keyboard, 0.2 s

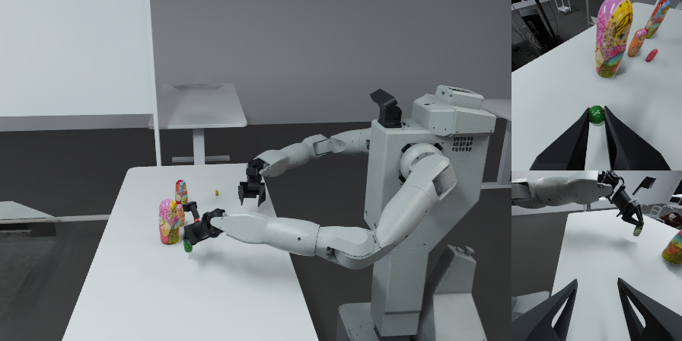R -22 804 1829, -10 34 -93, -99 1 11, 64. L -238 822 1574, -58 57 58, 71 1 70, 22. Base. Camera 911, 0 34 94, 100 0 0

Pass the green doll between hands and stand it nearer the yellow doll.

L> d19 r2 w17 e1 x22
